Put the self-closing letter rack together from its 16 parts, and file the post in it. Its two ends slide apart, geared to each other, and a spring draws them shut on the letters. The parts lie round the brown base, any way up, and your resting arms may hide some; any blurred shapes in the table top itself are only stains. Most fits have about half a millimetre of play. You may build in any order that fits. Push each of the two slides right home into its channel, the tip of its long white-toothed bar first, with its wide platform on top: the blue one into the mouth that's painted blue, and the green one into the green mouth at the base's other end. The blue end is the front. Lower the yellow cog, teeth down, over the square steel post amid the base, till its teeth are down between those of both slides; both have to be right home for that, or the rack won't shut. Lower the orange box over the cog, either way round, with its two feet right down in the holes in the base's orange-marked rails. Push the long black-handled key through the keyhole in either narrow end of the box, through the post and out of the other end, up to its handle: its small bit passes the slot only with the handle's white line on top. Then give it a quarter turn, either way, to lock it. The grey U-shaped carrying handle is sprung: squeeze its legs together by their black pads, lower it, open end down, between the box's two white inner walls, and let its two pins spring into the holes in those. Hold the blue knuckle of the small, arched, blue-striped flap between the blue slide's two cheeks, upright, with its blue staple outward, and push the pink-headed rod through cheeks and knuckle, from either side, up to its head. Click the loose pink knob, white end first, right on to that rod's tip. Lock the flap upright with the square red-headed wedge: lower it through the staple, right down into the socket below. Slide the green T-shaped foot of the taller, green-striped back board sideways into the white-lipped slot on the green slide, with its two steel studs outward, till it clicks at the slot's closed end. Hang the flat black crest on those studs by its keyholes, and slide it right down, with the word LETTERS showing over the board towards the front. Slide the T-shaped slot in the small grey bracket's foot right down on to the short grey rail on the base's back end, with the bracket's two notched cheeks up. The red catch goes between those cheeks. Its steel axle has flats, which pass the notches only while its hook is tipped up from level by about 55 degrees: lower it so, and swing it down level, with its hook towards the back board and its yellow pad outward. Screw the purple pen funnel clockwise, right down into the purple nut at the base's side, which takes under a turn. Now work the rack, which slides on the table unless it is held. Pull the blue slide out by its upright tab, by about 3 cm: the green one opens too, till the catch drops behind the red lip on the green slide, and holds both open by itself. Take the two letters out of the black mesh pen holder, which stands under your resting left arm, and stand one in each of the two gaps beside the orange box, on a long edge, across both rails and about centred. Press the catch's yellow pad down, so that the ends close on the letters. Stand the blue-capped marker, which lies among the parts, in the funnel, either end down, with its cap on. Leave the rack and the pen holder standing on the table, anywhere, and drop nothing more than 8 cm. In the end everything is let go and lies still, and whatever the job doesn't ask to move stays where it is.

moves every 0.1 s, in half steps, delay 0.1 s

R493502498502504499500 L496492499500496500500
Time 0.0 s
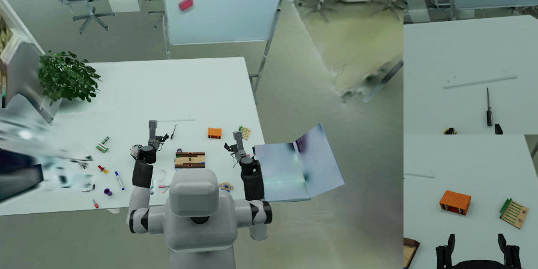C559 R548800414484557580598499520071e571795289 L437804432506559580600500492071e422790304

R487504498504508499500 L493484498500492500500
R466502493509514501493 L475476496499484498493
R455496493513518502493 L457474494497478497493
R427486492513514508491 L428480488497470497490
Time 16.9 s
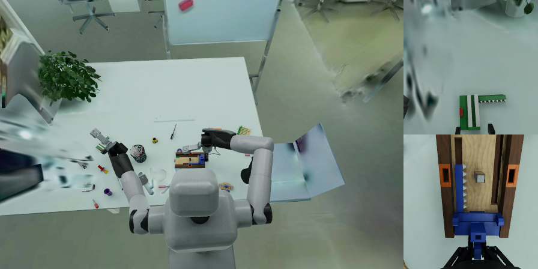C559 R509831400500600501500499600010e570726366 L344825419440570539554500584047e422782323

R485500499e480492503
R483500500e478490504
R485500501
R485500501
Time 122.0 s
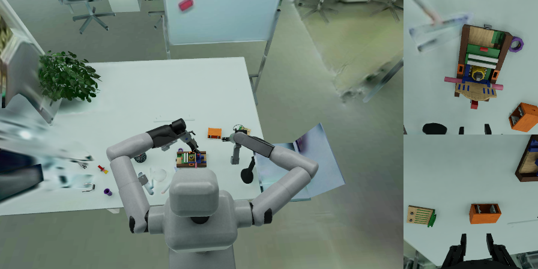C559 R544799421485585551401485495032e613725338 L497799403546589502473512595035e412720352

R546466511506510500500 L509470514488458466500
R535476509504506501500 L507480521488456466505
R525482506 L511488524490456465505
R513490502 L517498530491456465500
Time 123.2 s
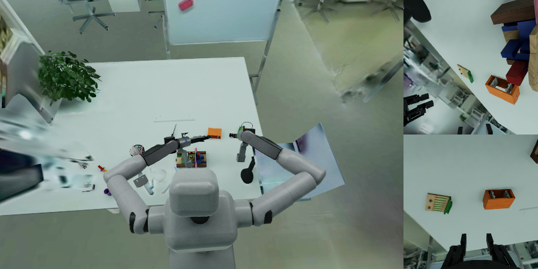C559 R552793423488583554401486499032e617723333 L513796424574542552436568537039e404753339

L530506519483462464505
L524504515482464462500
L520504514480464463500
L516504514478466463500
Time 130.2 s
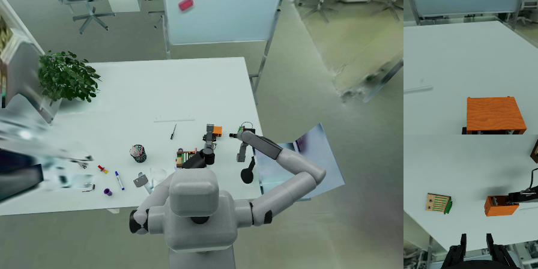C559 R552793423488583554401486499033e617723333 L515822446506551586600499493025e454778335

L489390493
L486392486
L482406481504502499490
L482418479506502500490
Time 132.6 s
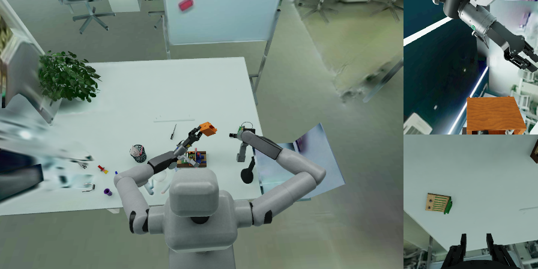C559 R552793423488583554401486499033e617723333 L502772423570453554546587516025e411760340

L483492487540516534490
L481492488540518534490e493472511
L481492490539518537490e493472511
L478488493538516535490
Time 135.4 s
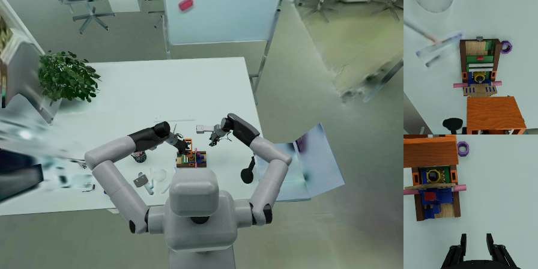C559 R515811421467594511509492599033e592739356 L483794395550587502497500600025e401706342

R488506496490516508500 L504554492
R490504497492512507500 L502542495
R493504498495508504500 L502530499
R495502498497506503500 L501528497
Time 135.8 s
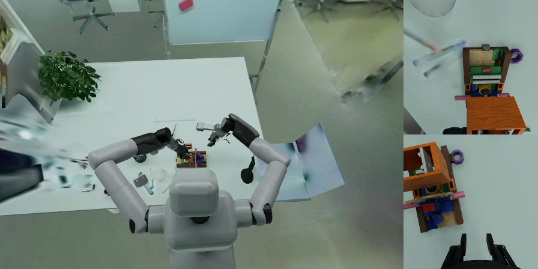C559 R513812421464593509520498598033e591742355 L484804394550587501497500600025e401711343

R494500496 L502516499
R496502495 L502506499
R497502497
R497500497
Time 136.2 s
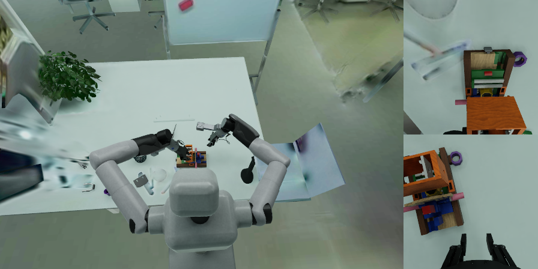C559 R513812421463592509522499597033e591743355 L484806393550587501497501600025e402712344

hold
L505504502
L509508501
L511510500499500498490
L513508500
L511510500
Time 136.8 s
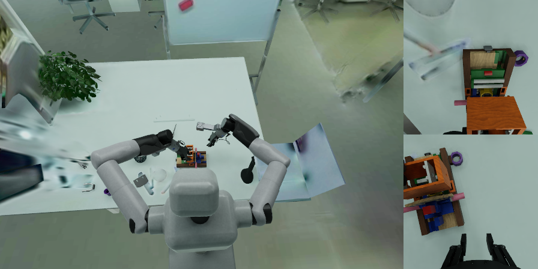C559 R513812420463592509522499597033e591743355 L486808394550586501497500600025e403713345

L508512499497500499490
L504514499
L504516499
L502516499
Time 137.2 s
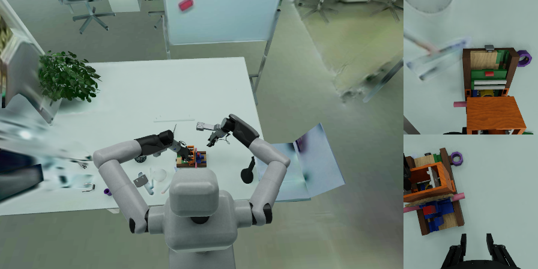C559 R513812420463592509522499597033e591743355 L487811394551586500497501600025e404715346

L502516499
L500514500
L499510498
L499508498
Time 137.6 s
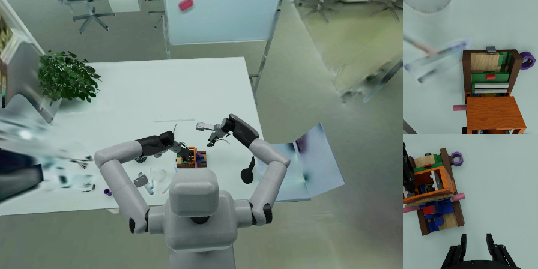C559 R513812420463592509522499598033e591743355 L487813394551586500497502600025e405716347

L500508500
L500512500
L498514501
L497516499
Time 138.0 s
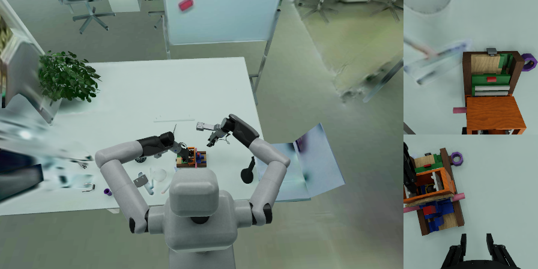C559 R513812420463592509522499598033e591743355 L487814394551586500497502600025e405717347

L498518501
L500500500
L500500500
hold
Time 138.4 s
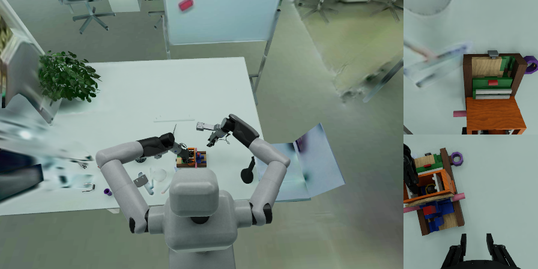C559 R513812420463592509522499598033e591743355 L487815394551586500497502600025e405717347

hold
hold
hold
L498504501499500498490
L497506499501500496490
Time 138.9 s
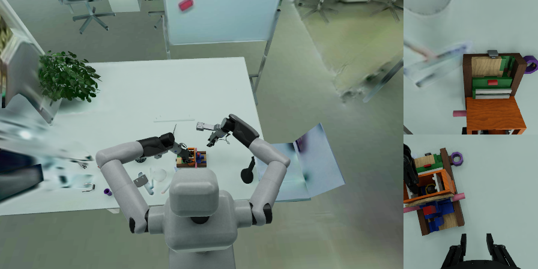C559 R513812420463592509522499598033e591743355 L487816394551586500497502600025e405718347

L497506499
L498508501
L500506500
L500500500
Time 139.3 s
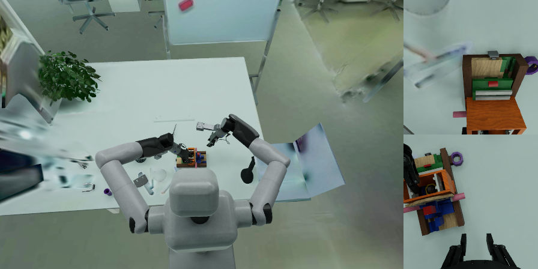C559 R513812420463592509522499598033e591743355 L487816394553585500498501600025e404718347

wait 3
L500500500500500500522
L500500500500500500522
L500500500500500500519
L500500500500500500505
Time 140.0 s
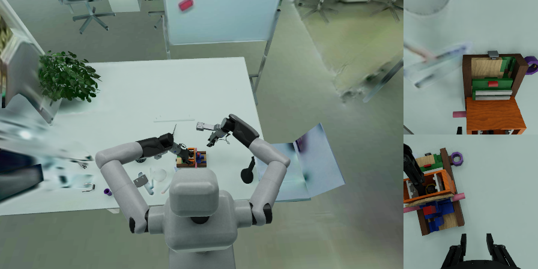C559 R513812420463592509522499598033e591743355 L487816394553585500497501600044e404718347

hold
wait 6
L494490500
L487482500
L477464502
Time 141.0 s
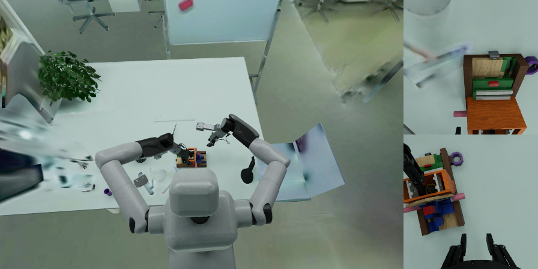C559 R513812420463592509522499598033e591743355 L487816393553585500498502600046e404718346

L471452502
L474448505494494489500
L481450505489490481500
L469450509485482469500
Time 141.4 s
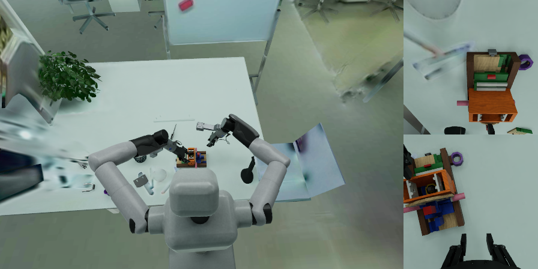C559 R513812420463592509522499598033e591743355 L482806393558581497495507600046e398715341

L462446512480478463500
L447456517477474459495
L445462518479472459495
L437472519479470459495
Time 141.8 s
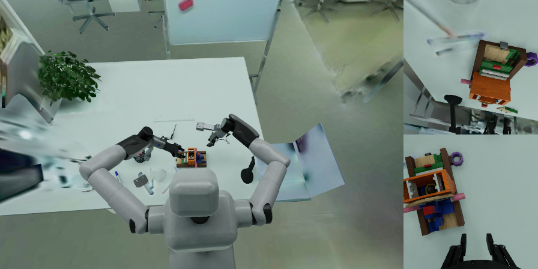C559 R513812420463592509522499598033e591743355 L475796395578563497485523596044e391719335

L436474517476470458500
L435482519477470459500
L437486521477470461500
L439490520477468461500
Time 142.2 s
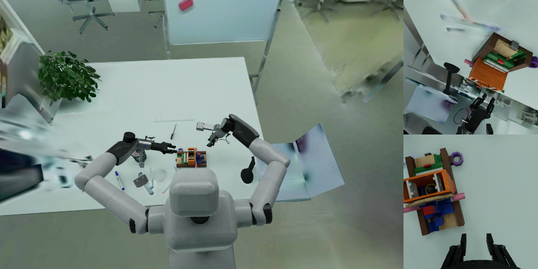C559 R513812420463592509522499598033e591743355 L463790398593536506477545586041e386726328

L439492520477468461500
L440496517477468461495
L445498518477466461495
L447502517476466464495
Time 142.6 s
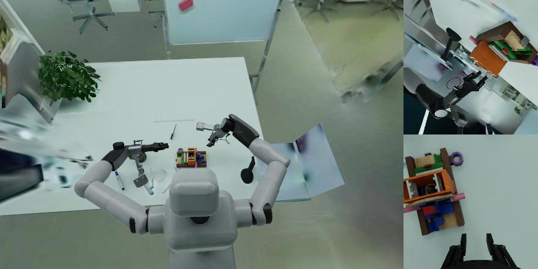C559 R513812420463592509522499598033e591743355 L451786403596507528475567570037e384734323

L451504518474466465500
L456504518474466465500
L459506517474466465500
L464506517474466465500e488526462
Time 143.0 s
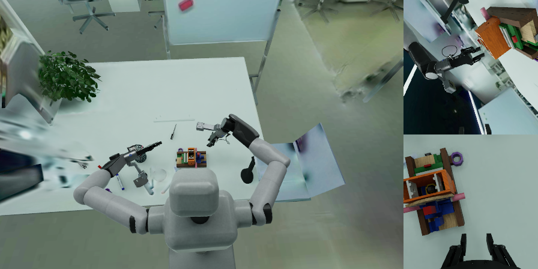C559 R513812420463592509522499598033e591743355 L442786408587492548479582553035e382738318

L468506516475466466500e490522461
L470506517473466465495
L475510518473466467495
L483510517471466468500
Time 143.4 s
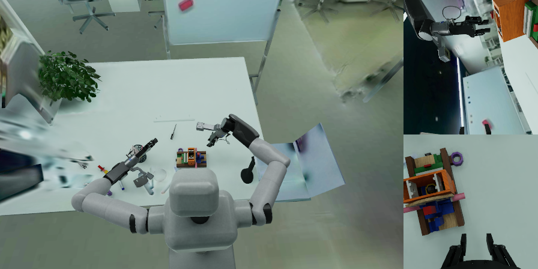C559 R513812420463592509522499598033e591743355 L435786413568483571491594532033e380742312

L487512517471466468500
L492510518471468468500
L494512519469468469500
L499512520469468469500
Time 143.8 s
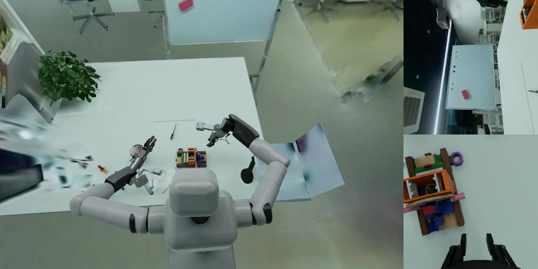C559 R513812420463592509522499598033e591743355 L432789418544487589509599510031e379742308

L504512518469468469500
L509514520468470469500
L514516521468472469500
L519516523468472469500
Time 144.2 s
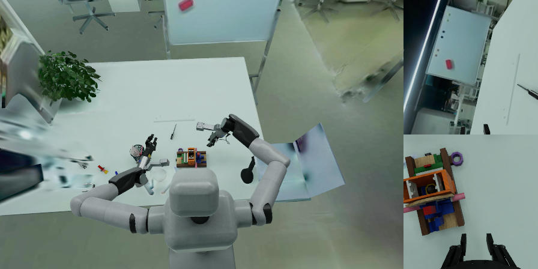C559 R513812420463592509522499598033e591743355 L431793422519503598531595491031e379743308

L523516523468472469500
L530516523468472469500
L530516525468474469500e521530529
L535516526467476467500e527534533
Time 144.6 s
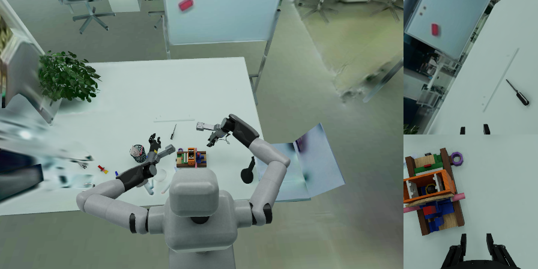C559 R513812420463592509522499598033e591743355 L433798427500526597554581478031e382746313

L530522525465474468500
L535526526465476468500
L534524528465476468500
L532526531465476468500
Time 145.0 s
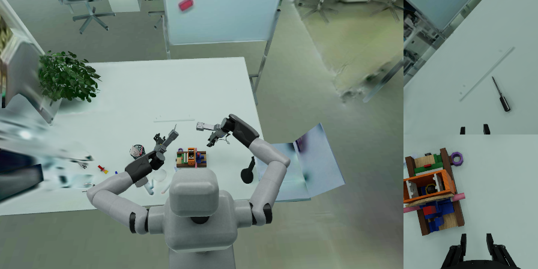C559 R513812420463592509522499598033e591743355 L439806431492553584576559471031e389753321

L532528531467478467500
L530534530467480467500
L527536527468480469500
L522536524471482472500
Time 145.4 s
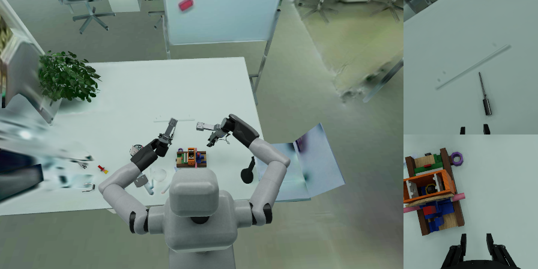C559 R513812420463592509522499598033e591743355 L446815436496577564592528473031e399757331

L518536521474486475500
L512534517480488480500
L509532514482490481500
L507528508484492485500
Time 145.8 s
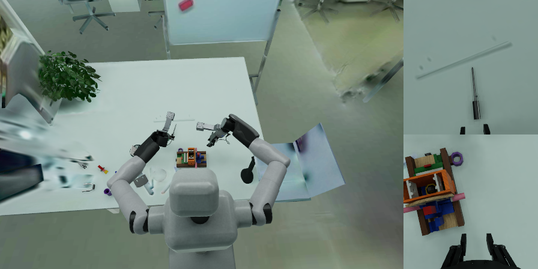C559 R513812420463592509522499598033e591743355 L449822438503585552597510477031e405759336

L501522508488494490500
L505516507493496492500e507484514
L501512504496496495500e502484512
L497504503
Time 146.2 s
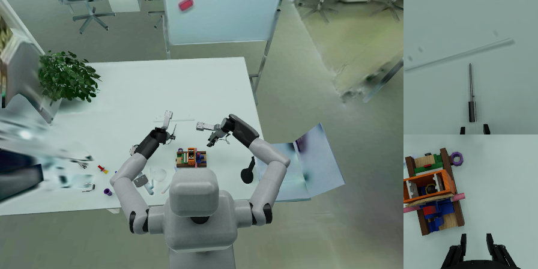C559 R513812420463592509522499598033e591743355 L450826440508589545598501481031e408758339

hold
hold
hold
L503514508
L504526511
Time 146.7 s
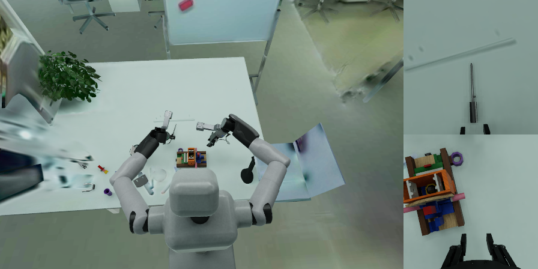C559 R513812420463592509522499598033e591743355 L450828440508589545598500482031e408757340

L503526508
L503522508
L503520508497500499500
L502516506
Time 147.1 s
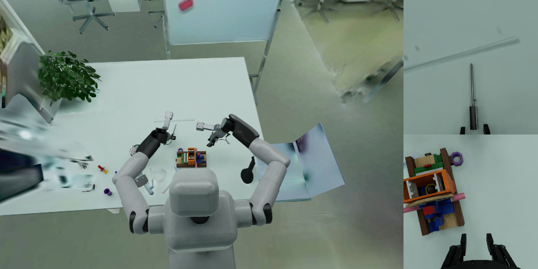C559 R513812420463592509522499598033e591743355 L451833442509589544598500482031e411758341

L500512506
L502512506
L503512508
L503512508
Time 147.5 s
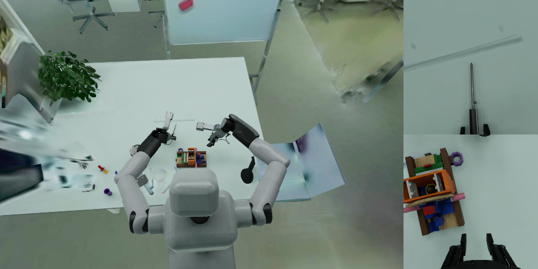C559 R513812420463592509522499598033e591743355 L451835443509589544598499482031e413758342

L501508504
hold
Le498490505
L501500502501502502469e498490505
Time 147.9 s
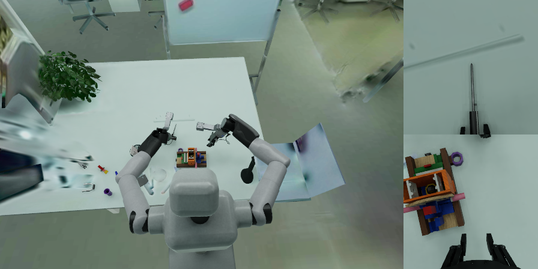C559 R513812420463592509522499598033e591743355 L451836444509589544598499482031e414758343

L496498501501500502469
L497500499500500500482
L499502498500500500486
L500500500500500500486
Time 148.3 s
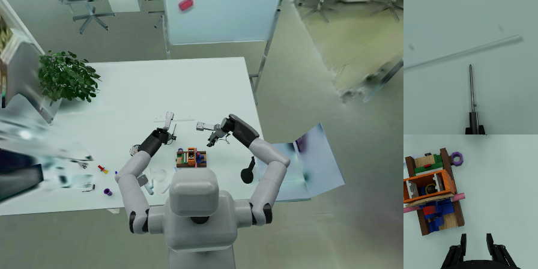C559 R513812420463592509522499598033e591743355 L451836444508589544598500481015e414757343

L500500500500500500486
hold
hold
hold
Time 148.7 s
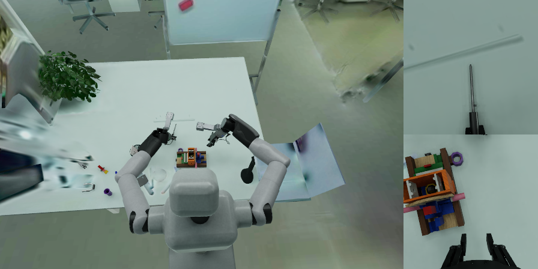C559 R513812420463592509522499598033e591743355 L451836444508589544598500481015e413757343

hold
L500488500
L500476500
L500462500
L500456500
L498460484501506491490
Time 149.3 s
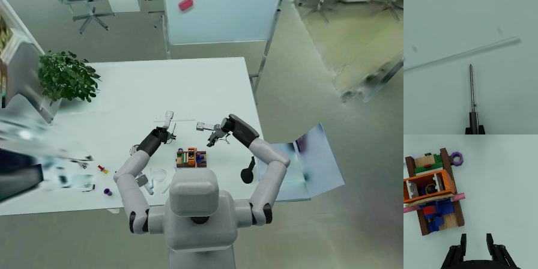C559 R513812420463592509522499598033e591743355 L451830443508589544598500481015e409755342

L498468465501510485490
L489480434499514479490
L495486410499520473490
L496484389500522470490
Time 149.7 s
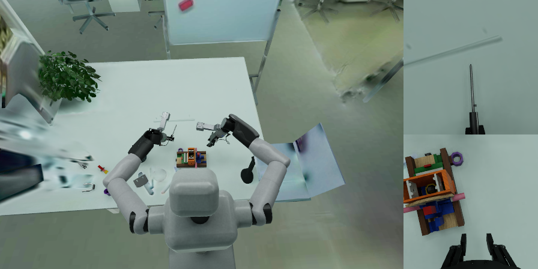C559 R513812420463592509522499598033e591743355 L451825433524587542595487472015e400753334

L499480375500524470490
L504476369504524471490
L502474372506524470490
L505486373505518473490
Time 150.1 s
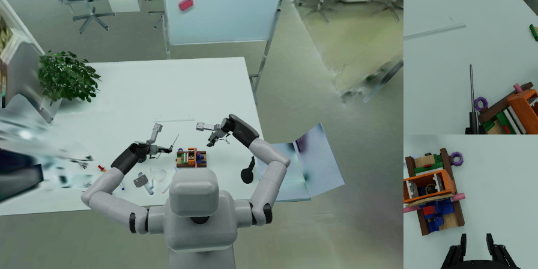C559 R513812420463592509522499598033e591743355 L453820409551577538583467456015e384748315

L504498377505510473490
L512514370499500473490
L514524363493490475490
L526524367487484477490
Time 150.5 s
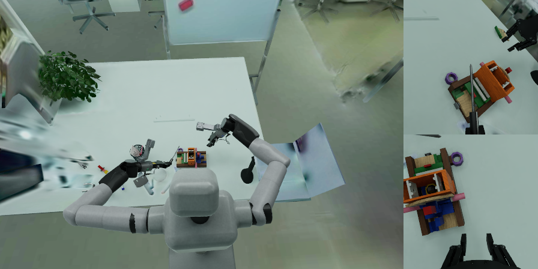C559 R513812420463592509522499598033e591743355 L455818385567563539573452451015e376739297

L533524375482480481490
L543518395479476484490
L548514408478474487490
L554506432481476490490
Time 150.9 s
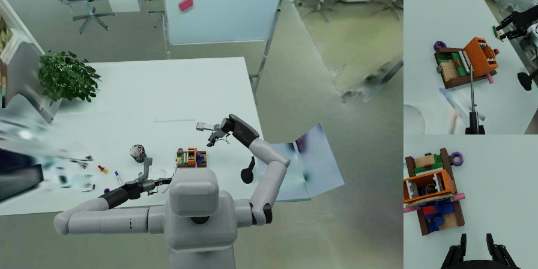C559 R513812420463592509522499598033e591743355 L463822362568559544573437473015e374733288

L559506445482478492490
L571498466487482492490
L580496480487482492490
L578492497491484493490
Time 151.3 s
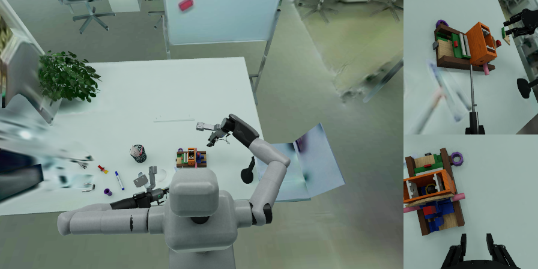C559 R513812420463592509522499598033e591743355 L472823355563561548573433490015e375737289

L576492504493488492490e521576516
L560498512495490493490e523570511
L548504515495492493490
L528508513497496497490
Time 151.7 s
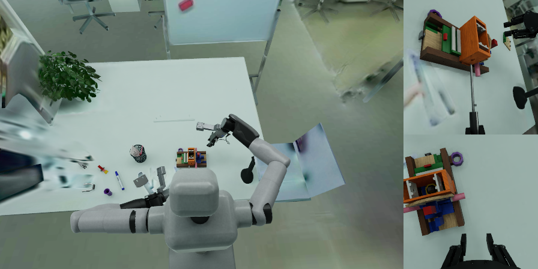C559 R513812420463592509522499598033e591743355 L485823356561561551571430500015e378749292

L517504511
L507500508
L504498505
hold
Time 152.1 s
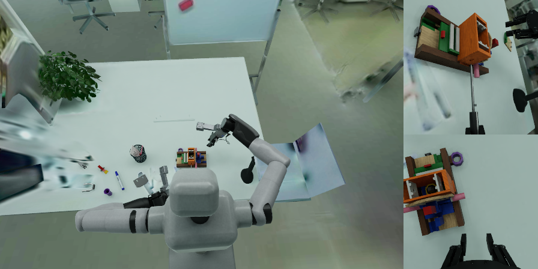C559 R513812420463592509522499598033e591743355 L487824358561561551571429501015e380753294

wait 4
L501502504
L500502506501498497490
L501502508
L501502508
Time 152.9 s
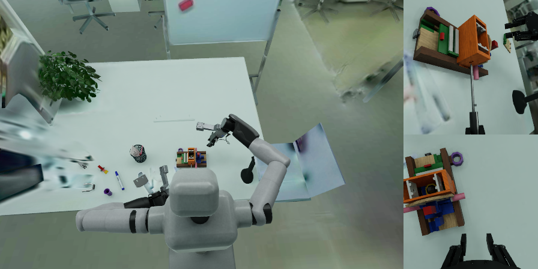C559 R513812420463592509522499598033e591743355 L488824359561560552570429501015e381754294

L501500508
L500498511
L500498513
L501498515
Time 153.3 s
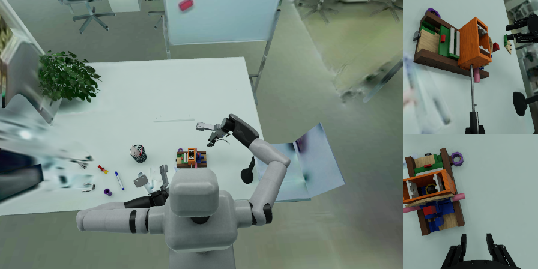C559 R513812420463592509522499598033e591743355 L488824361561560551570428502015e381755295

L500500511
L499500504
hold
hold
